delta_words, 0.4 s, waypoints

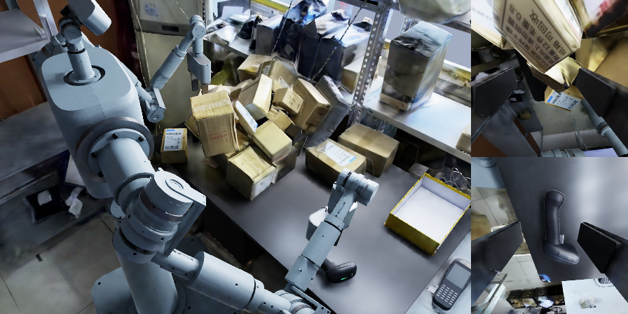R 276 985 643, -1 100 -1, 85 1 53, 79. L -150 868 1330, -2 100 -1, 49 0 -87, 88. Camera 1089, 0 68 73, 100 0 0

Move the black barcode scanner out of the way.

R right 3 down 72 away 3 tipaway 0 close 2 L right 0 close 1
